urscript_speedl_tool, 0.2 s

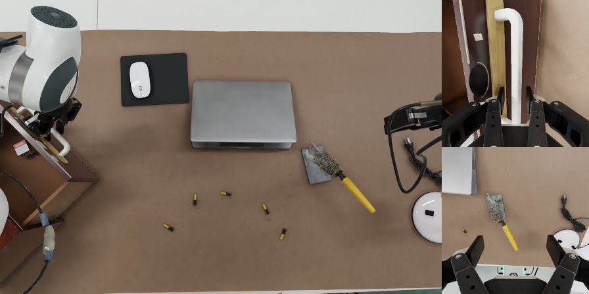R 387 555 109, 1 100 -6, 100 -1 9, 88. L -416 727 127, -42 79 -45, 54 61 57, 34. Camera 866, 2 99 12, 100 -2 0

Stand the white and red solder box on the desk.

speedl(in_tool([0.000, 0.000, 0.000, 0.00, 0.00, 0.00]), a=5) # right
rq_move(0) # right
speedl(in_tool([-0.001, 0.000, 0.003, 0.00, 0.00, 0.00]), a=5) # left
rq_move(157) # left
